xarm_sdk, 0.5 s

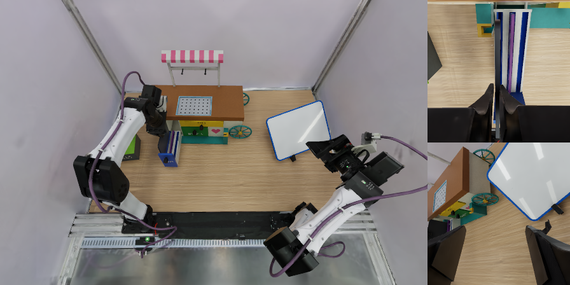R 208 -340 253, 93 18 -32, -11 -69 -71, 80. L 342 249 165, 37 -1 -93, -4 -100 -1, 5. Camera -116 13 863, 51 2 -86, -1 -100 -2
right.set_servo_cartesian([207.9, -339.5, 253.2, -114.0, -38.7, -63.2])
right.set_gripper_position(786)
left.set_servo_cartesian([342.5, 249.0, 165.0, -179.4, -21.7, -2.8])
left.set_gripper_position(49)

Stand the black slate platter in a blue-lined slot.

right.set_servo_cartesian([207.9, -339.4, 253.1, -114.0, -38.6, -63.2])
right.set_gripper_position(794)
left.set_servo_cartesian([347.6, 247.2, 151.8, -179.8, -22.9, -2.5])
left.set_gripper_position(0)
